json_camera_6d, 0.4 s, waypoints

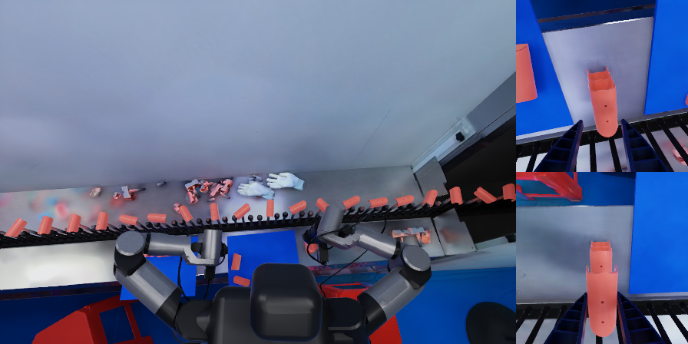R 248 306 1145, -1 45 89, -100 7 -4, 30. L -202 354 1153, -15 32 94, -99 -6 -13, 41. Camera 1291, -1 -45 -89
{"right": {"position": [0.248, 0.306, 1.145], "rotation": [0.079, 0.892, -0.446, -0.997, 0.068, -0.041], "gripper": 0.030}, "left": {"position": [-0.202, 0.354, 1.153], "rotation": [-0.014, 0.945, -0.327, -0.989, -0.061, -0.134], "gripper": 0.041}}

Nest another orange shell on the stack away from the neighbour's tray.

{"right": {"position": [0.248, 0.306, 1.145], "rotation": [0.078, 0.892, -0.446, -0.997, 0.067, -0.040], "gripper": 0.020}, "left": {"position": [-0.162, 0.378, 1.156], "rotation": [-0.408, 0.836, -0.366, -0.907, -0.416, 0.063], "gripper": 0.042}}
